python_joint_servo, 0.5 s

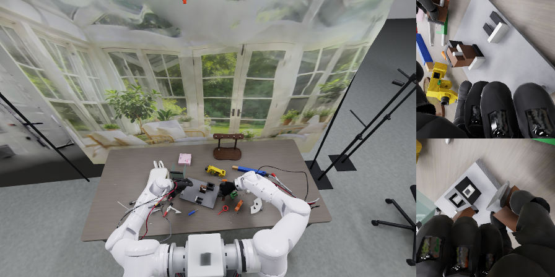R joints -37 -43 7 -77 -98 -36 -42, 422 -124 70, 3 7 -100, -13 -99 -8, 20, tips -15 -134 206, -4 -156 196, -10 -118 108, 4 -116 107, 15 -113 96. L joints 67 -52 -53 -86 -10 33 -38, 454 88 118, -18 -97 -15, 53 4 -85, 57, tips -36 124 201, -17 184 195, -8 128 111, 4 125 96, 20 119 86. Camera -103 -8 1268, 65 -3 -76, -5 -100 -1
right.servo_j([-0.644, -0.745, 0.126, -1.340, -1.713, -0.633, -0.727])
right.gripper.move(0.020)
right.move_thumb(-0.015, -0.134, 0.206)
right.move_index(-0.004, -0.156, 0.196)
right.move_middle(-0.010, -0.118, 0.108)
right.move_ring(0.004, -0.116, 0.107)
right.move_little(0.015, -0.113, 0.096)
left.servo_j([1.167, -0.904, -0.932, -1.502, -0.182, 0.575, -0.656])
left.gripper.move(0.057)
left.move_thumb(-0.036, 0.124, 0.201)
left.move_index(-0.017, 0.184, 0.195)
left.move_middle(-0.008, 0.128, 0.111)
left.move_ring(0.004, 0.125, 0.096)
left.move_little(0.020, 0.119, 0.086)

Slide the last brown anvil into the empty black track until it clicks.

right.servo_j([-0.861, -0.591, 0.257, -1.655, -1.343, -0.419, -0.344])
right.gripper.move(0.000)
right.move_thumb(-0.015, -0.134, 0.205)
left.servo_j([1.293, -0.781, -0.917, -1.770, -0.030, 0.427, -0.479])
